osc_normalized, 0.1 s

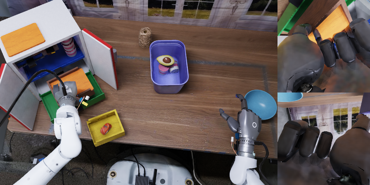R 475 -276 167, 75 31 -58, -61 67 -43, 76, tips -67 -120 237, -65 -209 236, -22 -139 132, -6 -145 127, 10 -152 120. L 458 378 149, 13 10 -99, 75 65 16, 5, tips -46 161 218, -47 175 219, -24 151 121, -4 154 117, 18 153 117. Camera 25 59 1118, 44 5 -90, 11 -99 0

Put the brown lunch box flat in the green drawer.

[0.000, 0.000, 0.000, 0.000, 0.000, 0.000, -0.63, 0.000, 0.000, 0.000, 0.000, 0.000, 0.000, 0.000, 0.000, 0.000, 0.000, 0.000, 0.000, 0.000, 0.000, 0.000, 0.004, 0.002, -0.048, 0.000, 0.000, 0.000, 1.00, 0.000, 0.000, 0.000, 0.000, 0.000, 0.000, 0.000, 0.000, 0.000, 0.000, 0.000, 0.000, 0.000, 0.000, 0.000]
